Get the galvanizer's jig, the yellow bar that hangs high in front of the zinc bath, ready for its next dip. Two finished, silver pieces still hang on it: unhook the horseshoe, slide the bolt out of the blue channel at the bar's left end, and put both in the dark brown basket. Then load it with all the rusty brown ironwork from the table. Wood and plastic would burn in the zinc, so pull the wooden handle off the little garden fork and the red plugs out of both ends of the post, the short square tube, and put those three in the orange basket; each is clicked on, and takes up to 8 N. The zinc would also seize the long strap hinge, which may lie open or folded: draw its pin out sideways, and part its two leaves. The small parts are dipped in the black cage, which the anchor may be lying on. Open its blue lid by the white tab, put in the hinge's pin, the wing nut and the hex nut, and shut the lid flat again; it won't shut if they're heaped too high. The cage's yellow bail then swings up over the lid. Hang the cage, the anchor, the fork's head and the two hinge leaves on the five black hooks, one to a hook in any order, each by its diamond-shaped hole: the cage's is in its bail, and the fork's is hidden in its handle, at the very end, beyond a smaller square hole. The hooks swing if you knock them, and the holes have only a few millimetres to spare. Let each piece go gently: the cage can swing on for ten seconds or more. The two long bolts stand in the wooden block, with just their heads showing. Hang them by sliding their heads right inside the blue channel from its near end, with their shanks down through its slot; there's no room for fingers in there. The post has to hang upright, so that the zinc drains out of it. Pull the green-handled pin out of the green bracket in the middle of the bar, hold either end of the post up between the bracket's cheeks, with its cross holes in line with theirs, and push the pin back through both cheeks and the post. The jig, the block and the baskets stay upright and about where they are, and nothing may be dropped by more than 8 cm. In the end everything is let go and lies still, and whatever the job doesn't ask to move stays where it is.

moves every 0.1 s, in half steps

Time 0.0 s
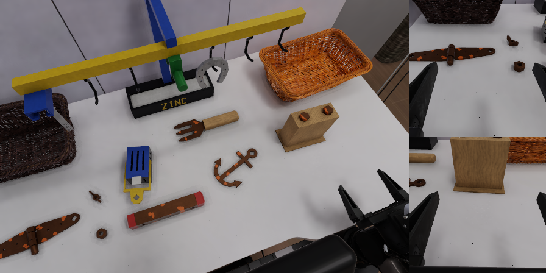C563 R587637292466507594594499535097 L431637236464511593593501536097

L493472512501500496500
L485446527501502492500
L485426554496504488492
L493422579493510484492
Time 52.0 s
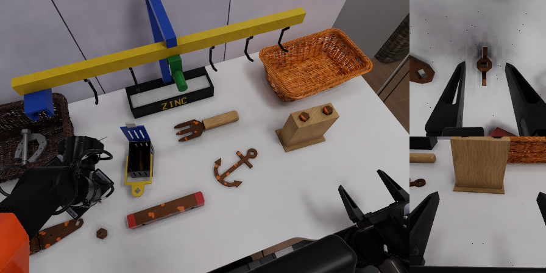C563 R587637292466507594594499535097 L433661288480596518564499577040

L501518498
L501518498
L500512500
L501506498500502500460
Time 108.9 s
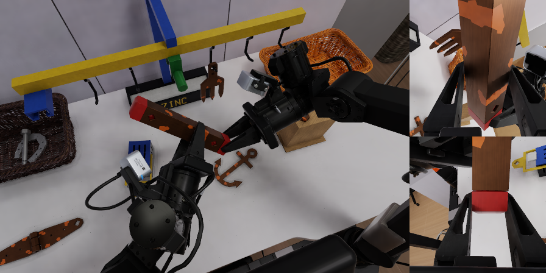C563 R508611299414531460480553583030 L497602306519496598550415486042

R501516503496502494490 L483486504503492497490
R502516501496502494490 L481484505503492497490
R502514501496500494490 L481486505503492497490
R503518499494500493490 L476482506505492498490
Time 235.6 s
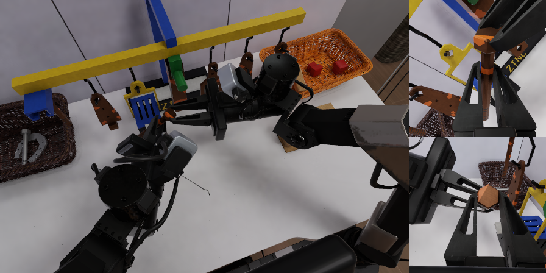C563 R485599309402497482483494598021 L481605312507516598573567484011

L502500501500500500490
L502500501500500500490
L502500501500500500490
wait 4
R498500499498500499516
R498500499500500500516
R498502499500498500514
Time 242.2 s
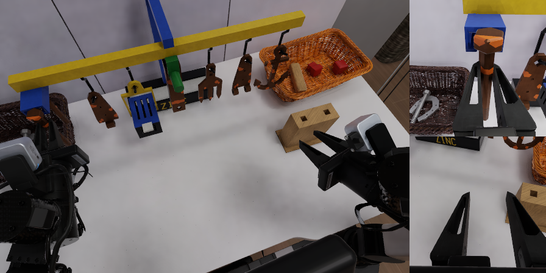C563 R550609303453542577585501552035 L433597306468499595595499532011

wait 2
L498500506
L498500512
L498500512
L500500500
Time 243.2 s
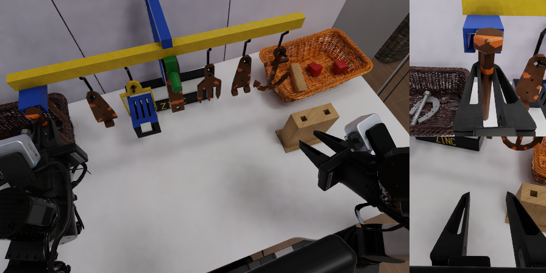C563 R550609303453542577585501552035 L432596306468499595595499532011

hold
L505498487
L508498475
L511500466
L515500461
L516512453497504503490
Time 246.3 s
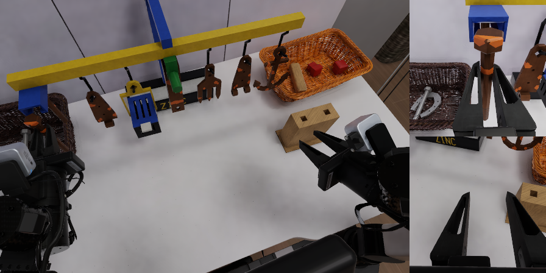C563 R550609303453542577585501552035 L432598304471502596596500529011

L496504516501500498490
L496500516
L496500516
L496500516
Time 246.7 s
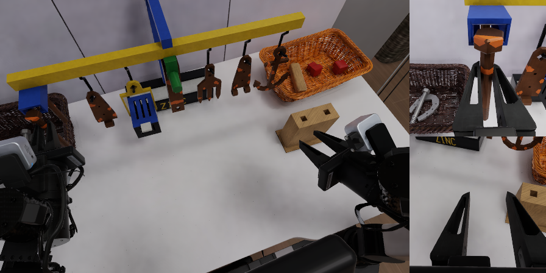C563 R550609303453542577585501552035 L431599306471502596596499529011

L495500518
L496500516
L496500516
L496500516
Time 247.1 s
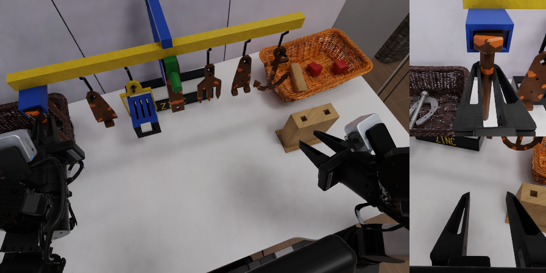C563 R550609303453542577585501552035 L430599309471501596596499529011

L495500513
L494500515
L496500516
L496502516
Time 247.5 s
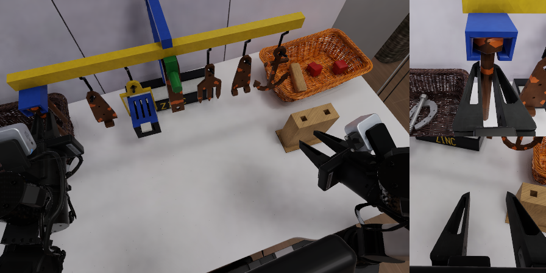C563 R550609303453542577585501552035 L430598311471501596596499529011

L496502516
L496500516
L496500516
L496502509
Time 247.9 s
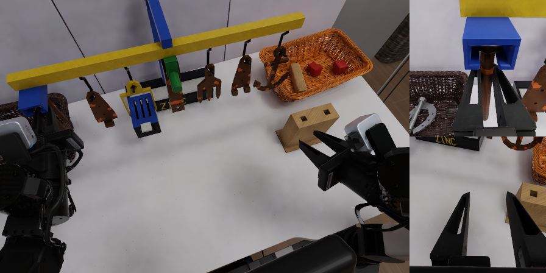C563 R550609303453542577585501552035 L429598314471501596596499529011

L499502504
hold
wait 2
L499500502500502500516
L499500502500502500516
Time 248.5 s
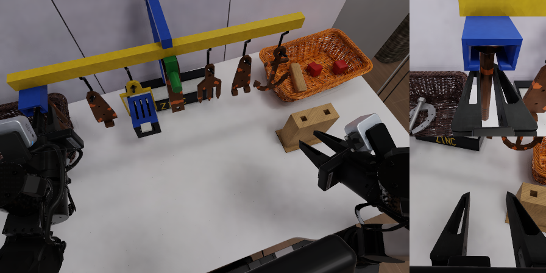C563 R550609303453542577585501552035 L429599314472501596596499528018

L498500499500500500513
hold
hold
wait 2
L507502483
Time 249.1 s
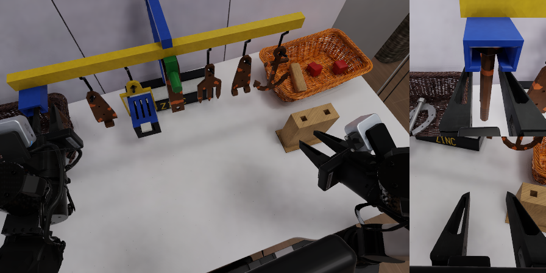C563 R550609303453542577585501552035 L429599314472501596596499529025

L510500468
L513498462
L512490470
L511492476
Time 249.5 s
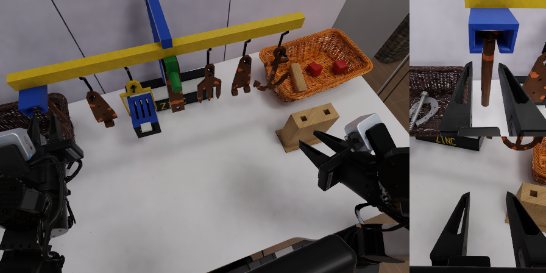C563 R550609303453542577585501552035 L430599309471502596596499529025

L511496478
L510498480
L510498480
L509496482
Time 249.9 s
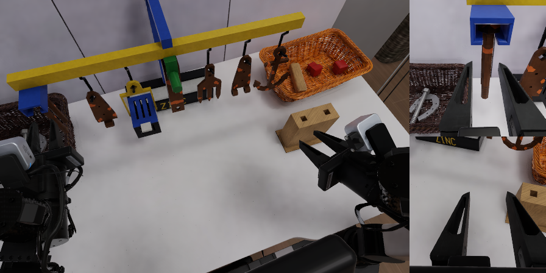C563 R550609303453542577585501552035 L431599306471502596596499529025

L509498482
L508498486
L506498490
L504498495
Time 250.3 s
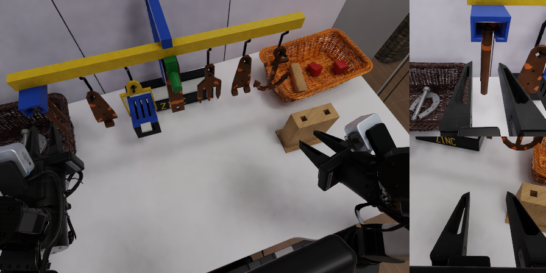C563 R550609303453542577585501552035 L431598304471501596596498529025

L503500497
L504502500
L504502500
L504502500
hold
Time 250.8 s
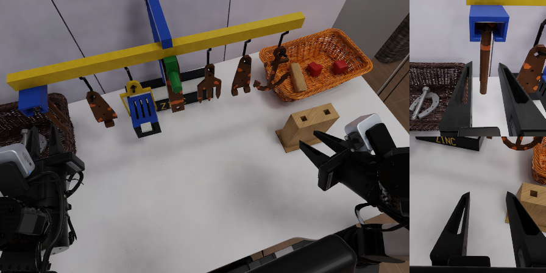C563 R550609303453542577585501552035 L432598304471501596596499529025

hold
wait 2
L511506476492502499500
L522512455484504498500
L535512426481510495500
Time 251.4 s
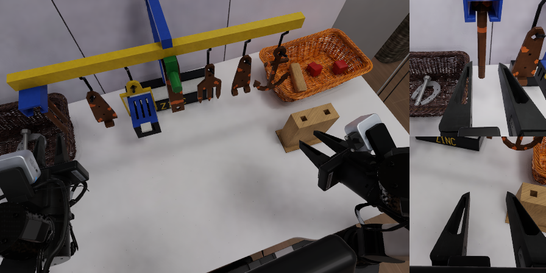C563 R550609303453542577585501552035 L435602299473511596596501527025

L542506409479512492500
L544506397477512493500
L547502396479512494500
L547496402481514493500
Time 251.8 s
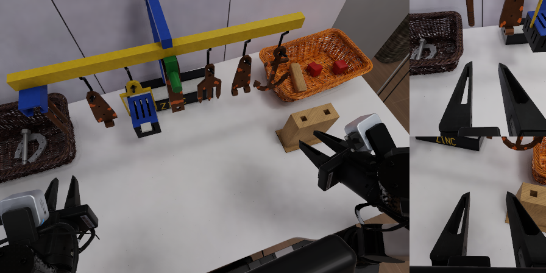C563 R550609303453542577585501552035 L441608283478529593598503522025

L547498407480514490500
L537496426486512492500
L532496446490512494500
L517496472495506496500
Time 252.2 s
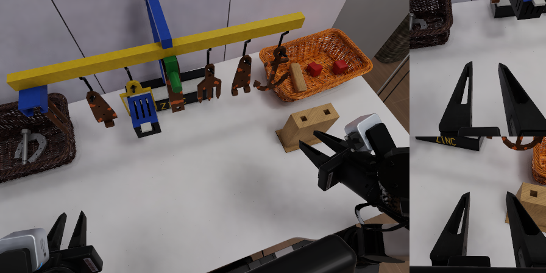C563 R550609303453542577585501552035 L448609268486542590599500515025

L510494491
L503496499
hold
hold
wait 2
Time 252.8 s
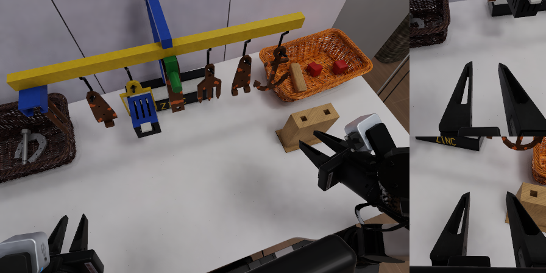C563 R550609303453542577585501552035 L449609267487542590599500514025

hold
hold
hold
hold
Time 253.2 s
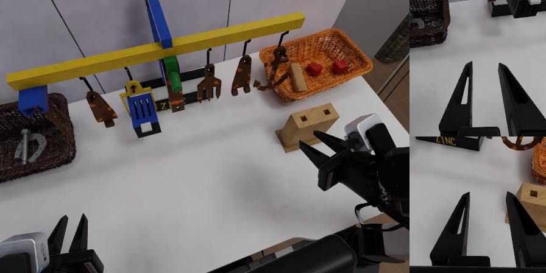C563 R550609303453542577585501552035 L449609267487542590599500514025

hold
hold
hold
hold
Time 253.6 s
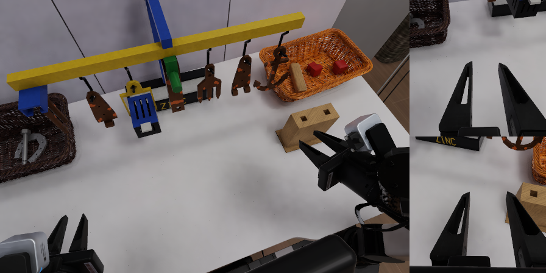C563 R550609303453542577585501552035 L449609267487542590599500514025

hold
hold
hold
hold
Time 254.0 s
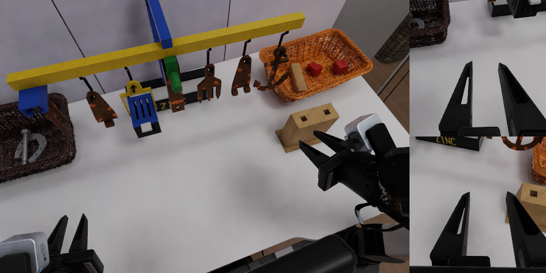C563 R550609303453542577585501552035 L449609267487542590599500514025

done
